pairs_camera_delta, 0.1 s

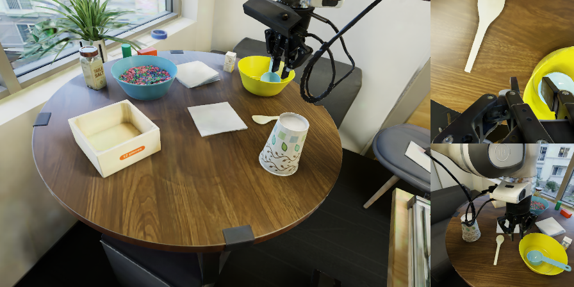R 171 -190 662, -2 66 75, -57 -62 54, 32. Camera 400, 10 -74 -67

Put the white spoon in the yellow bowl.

position x=+10 y=+28 z=-27 rotation rx=-3.4 ry=+7.1 rz=+10.5 grip=+1
